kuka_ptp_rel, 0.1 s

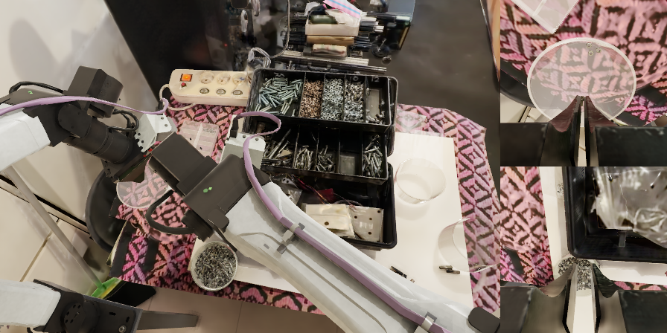R joints 60 107 92 -55 16 59, 227 43 132, 41 15 -90, -1 -99 -17, 15. L joints -6 90 67 -55 13 41, 289 265 98, 17 -24 -95, -74 -67 4, 4. Camera 80 -86 646, 43 19 -88, 21 -97 -11

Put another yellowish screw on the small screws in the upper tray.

R: PTP_REL {A1 1.63, A2 0.78, A3 -0.05, A4 0.46, A5 -0.38, A6 1.83}
R: GRIP(15.9)
L: PTP_REL {A1 0.01, A2 0.02, A3 0.00, A4 -0.10, A5 0.03, A6 -0.10}
L: GRIP(0.0)
